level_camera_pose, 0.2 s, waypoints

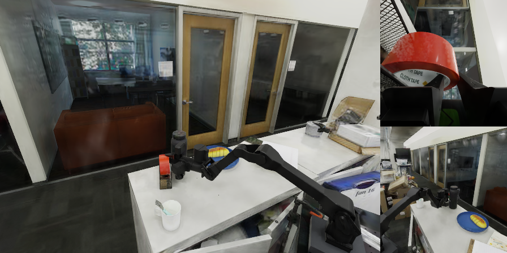R -101 505 782, -91 1 42, -2 -100 0, 16. Camera 622, 1 39 92, 100 -3 0
R475626445409501542498400500016

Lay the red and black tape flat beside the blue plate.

R475619444409501542499400500000
